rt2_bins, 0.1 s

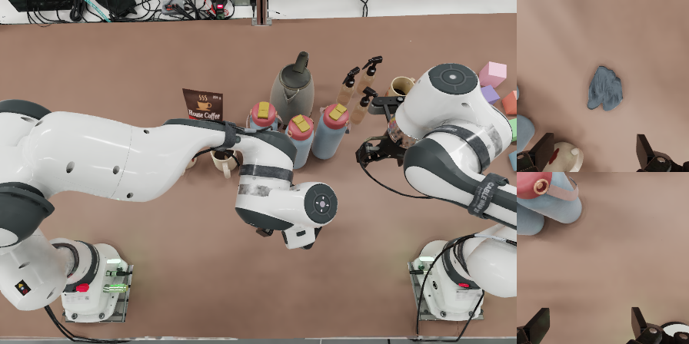R 227 -295 262, 0 0 -100, 3 -100 0, 86. L 135 -3 166, 22 25 -94, -86 50 -7, 85. Camera -89 8 1036, 36 2 -93, -1 -100 -2

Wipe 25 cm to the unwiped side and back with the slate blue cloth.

0 128 128 128 128 128 128 1 128 128 128 128 128 128 1
